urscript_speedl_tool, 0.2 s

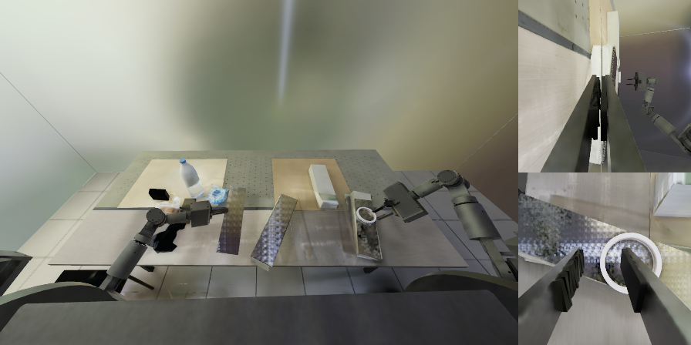R 575 739 447, -50 87 -1, -2 0 100, 34. L -184 746 480, 91 26 32, 28 -96 -1, 1. Base. Camera 871, -1 70 71, 100 1 0

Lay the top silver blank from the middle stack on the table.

speedl(in_tool([0.000, 0.000, 0.000, 0.00, 0.00, 0.00]), a=5) # right
rq_move(166) # right
speedl(in_tool([-0.003, -0.156, 0.022, 0.71, 0.02, 0.32]), a=5) # left
rq_move(255) # left
set_base([0.000, 0.000, 0.01])
